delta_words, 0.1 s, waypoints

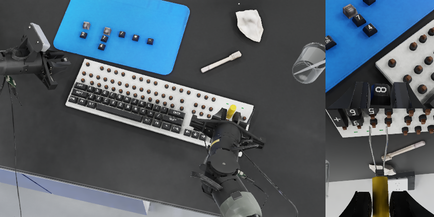R 152 862 319, 22 60 77, -95 -3 30, 13. L -258 922 493, 66 64 38, 51 -1 -86, 16. Camera 990, 0 93 36, 100 0 0

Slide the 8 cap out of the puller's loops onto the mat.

R down 10 tipnear 1 ccw 1 tipright 2 close 13 L left 40 down 30 away 15 ccw 1 tipright 1 close 16
